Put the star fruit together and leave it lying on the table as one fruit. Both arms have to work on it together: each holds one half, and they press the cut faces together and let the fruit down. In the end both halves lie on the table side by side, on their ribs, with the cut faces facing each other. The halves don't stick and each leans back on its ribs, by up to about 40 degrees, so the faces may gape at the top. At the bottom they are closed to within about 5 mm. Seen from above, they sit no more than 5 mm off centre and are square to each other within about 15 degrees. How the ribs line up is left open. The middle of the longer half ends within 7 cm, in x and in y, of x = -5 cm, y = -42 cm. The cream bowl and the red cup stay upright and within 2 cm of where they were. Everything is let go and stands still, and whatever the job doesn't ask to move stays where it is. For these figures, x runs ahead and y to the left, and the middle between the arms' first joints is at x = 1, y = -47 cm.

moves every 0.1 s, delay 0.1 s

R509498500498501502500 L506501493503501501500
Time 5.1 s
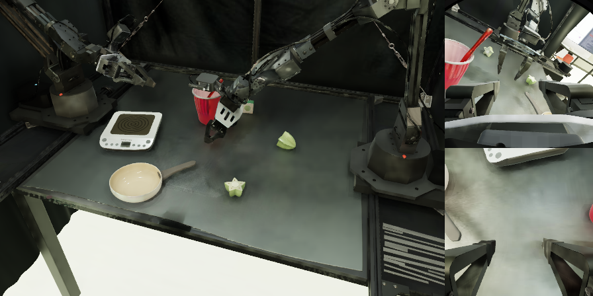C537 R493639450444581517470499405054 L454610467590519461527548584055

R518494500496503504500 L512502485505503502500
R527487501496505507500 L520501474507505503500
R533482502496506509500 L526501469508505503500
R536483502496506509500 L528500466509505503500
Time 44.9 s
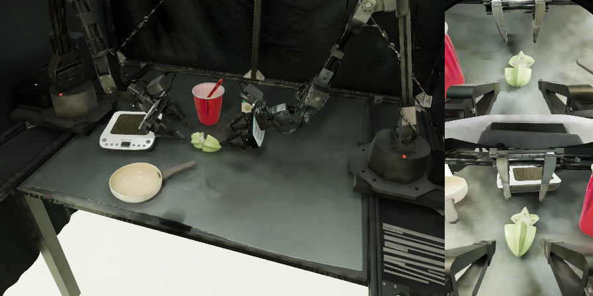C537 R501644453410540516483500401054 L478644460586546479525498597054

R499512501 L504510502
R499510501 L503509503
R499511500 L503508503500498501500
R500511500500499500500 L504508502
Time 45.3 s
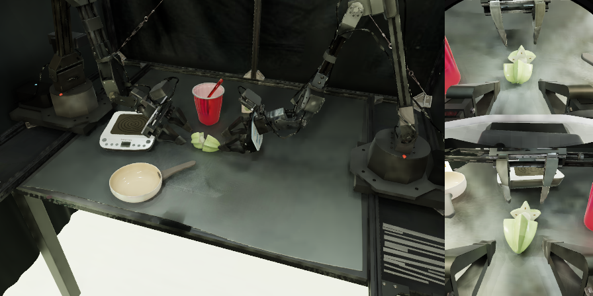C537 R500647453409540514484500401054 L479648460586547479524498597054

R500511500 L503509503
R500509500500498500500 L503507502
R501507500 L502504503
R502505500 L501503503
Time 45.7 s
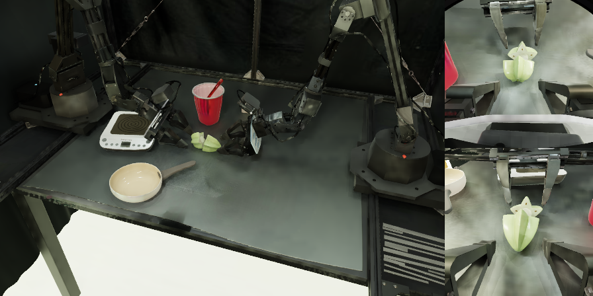C537 R499650454409539513486500401054 L480650460585548480524497597054

R502504500 L500501502
R502503500
R503503500 L501500502
R502503500
R503503500 L500501502
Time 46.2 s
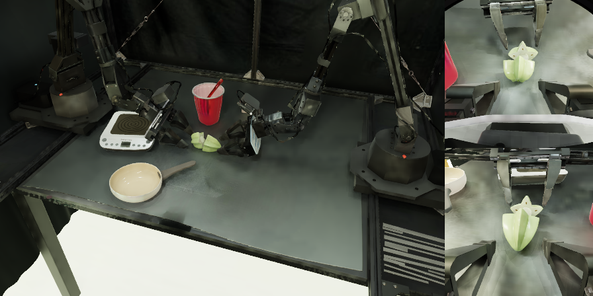C537 R499650454409539513486500401054 L480650460586548480524498597054

R502502499 L500501502
R502502499
R502501499
R502502499
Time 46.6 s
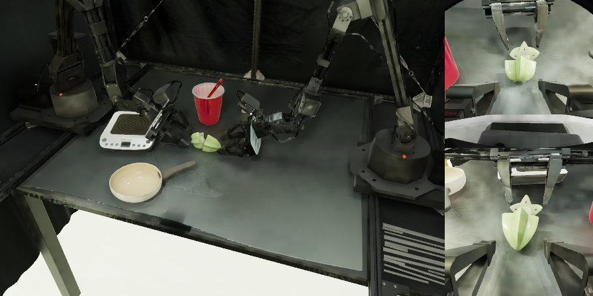C537 R499650454409539513486500401054 L480650461586548481523498597054

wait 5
R497500500 L502500500
R495500501 L505500499499500498500
R490499502 L510498498499500496500
R486497503 L513497497498500494500
R485497502 L512496496498500494500
R486497500 L510497498499500496500
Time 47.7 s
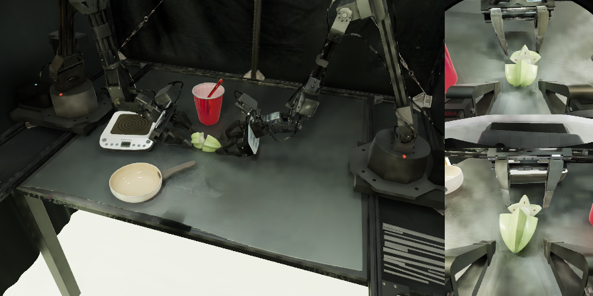C537 R498651455409540513486500401054 L483650460587544480523499597054

R487497500 L508497498499500497500
R487497499 L507498499499500497500
R487496499 L507497498499500496500
R488497499 L505498498
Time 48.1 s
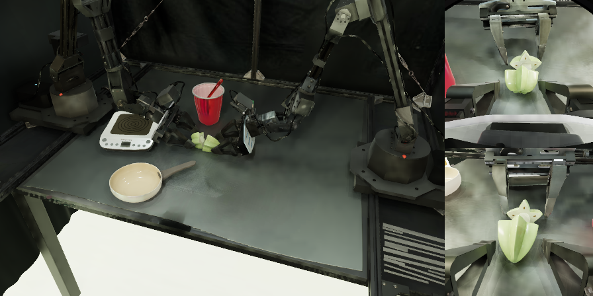C537 R495651455409540513486500401054 L485650460589541480523499597054

R489497499 L503498499
R491496499 L502498499
R493496498 L502498499
R494496498 L501498499
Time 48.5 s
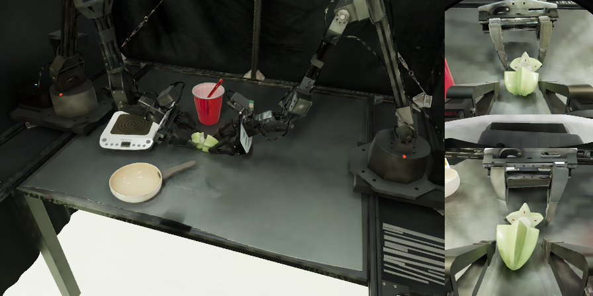C537 R493650455409540513486500401054 L486650460589540480523499597054

R494496498 L502498500
R494496498 L501498499
R494496498
R496498499
R498499500
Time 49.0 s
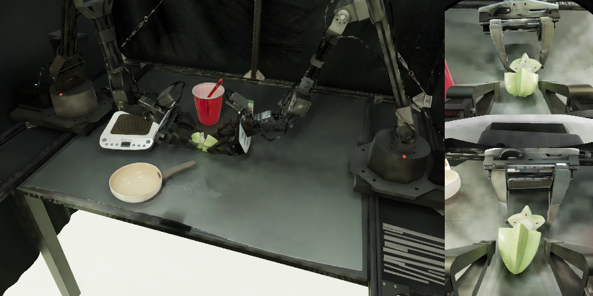C537 R492650455409540513486500401054 L486650459590539480523499597054

hold
hold
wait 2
R500500500500500500494 L501499500500500500494
R500499500500501500494 L500500500500500500494
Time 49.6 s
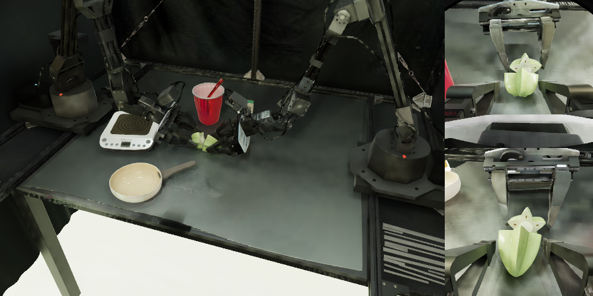C537 R492650455409539513486500401053 L486650459590539480523499597053

R500500500500501500489 L500500499500500500489
R500500499500500500489 L500500499500500500489
R501500499500500499489 L500500500500500500489
R500500500500500500489 L500500500500500500489
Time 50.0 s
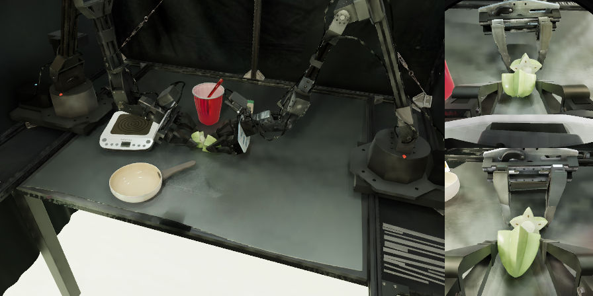C537 R491650455409539514485499401045 L486650459590539480523499597045

R501500499500500500489 L500500500500500500489
R500499499500499500494 L499500499500500500494
R500500500500500500494 L500499499500500500494
R500500500500500500494 L500499499500500500494
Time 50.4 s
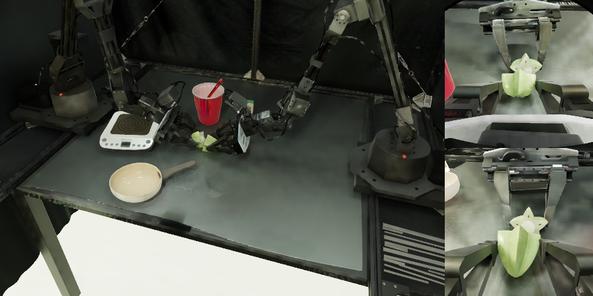C537 R491650455409539513485499401044 L486650460590539480522499597044

R500500499500500500504 L500500500500500500504
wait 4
R501498500499501497500 L500497499501501503500
R502496499499502493500 L499496498502501507500
R502492501497505488500 L498492497504502513500
R502489503496507484500 L498490496505502517500
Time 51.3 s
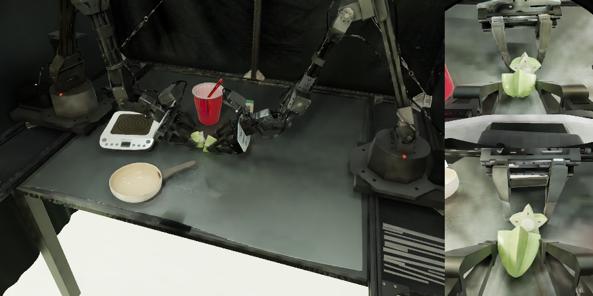C537 R492650455412545514484500401044 L486649459587545480524499597044

R500488506496508483500 L499492498505502519500
R497487508497508484500 L500495501505501520500
R495488507498506490500 L502497501503501515500
R495489506499505495500 L503498501501500511500
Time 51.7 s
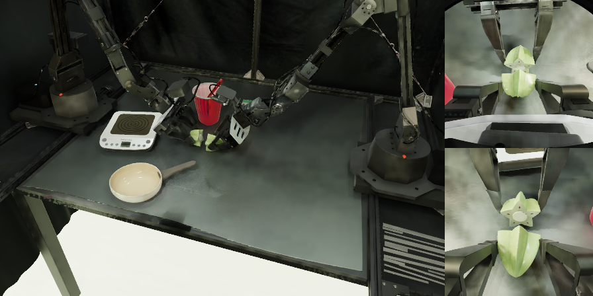C537 R494649455426564519476500403044 L485647458574564481527497596044

R495491505499503499500 L503499501500499505500
R495491504 L503497501
R495490505 L503497500
R494489505501501503500 L503497500
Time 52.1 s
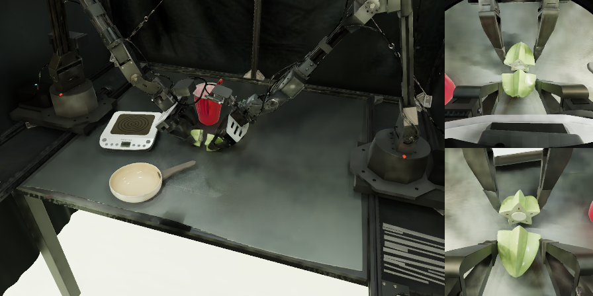C537 R494649455430568519474500404044 L485647458570570482526499596044

R494489506501501503500 L503498500
R496492504 L502498500
R498495504
R499497503
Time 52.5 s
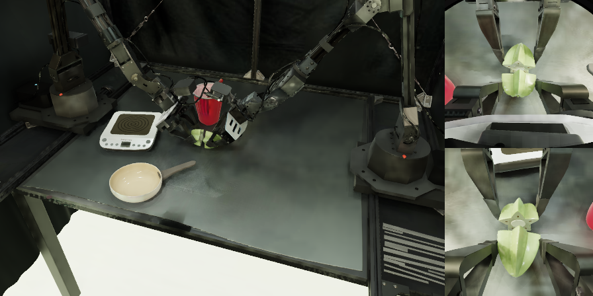C537 R493647456428567520473500404044 L485646458570569482527499596044

R499499502
R500499502
hold
hold
hold
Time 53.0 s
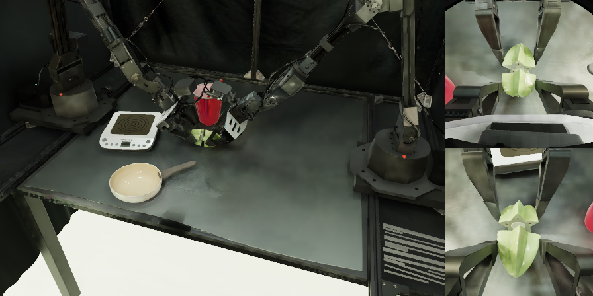C537 R492646456428566520473500404044 L485646458570569482527499596044

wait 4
L501500499500500501500
R500500501
R498498501 L502501499501500502500
R498499501 L503501499501500503500
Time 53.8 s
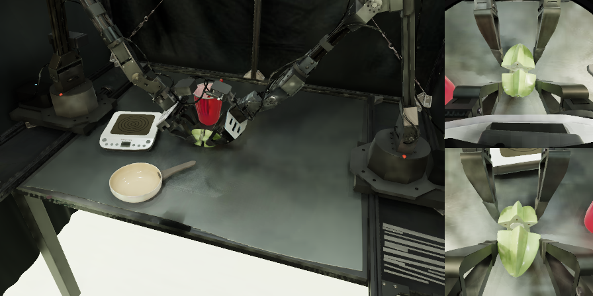C537 R492646456428566520473500404044 L486646458569570482527499596044

R497499501 L503501499
R496499501 L503503499
R497500501 L503503499
R498503501 L502504499
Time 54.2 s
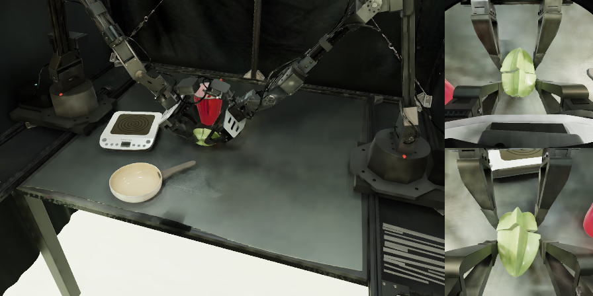C537 R491645457428566520474501404044 L487646458568571482526499596044

R499504500 L502505500
R498504501 L501505499
R498504501 L500506500
R498504501 L500506500
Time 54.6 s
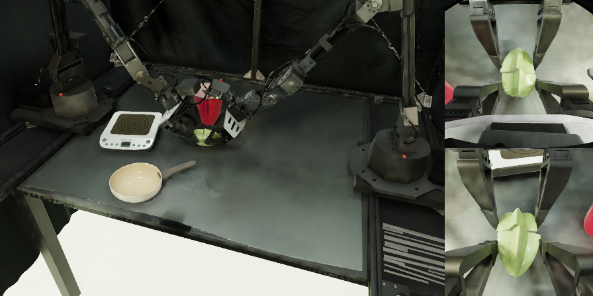C537 R491646457428566520474501403044 L487646457568571482527499596044

R499505500 L499505501
R500504500 L498505500
R501505499499501502500 L497505501500500500500
R503505499500501503500 L496506502500500498500
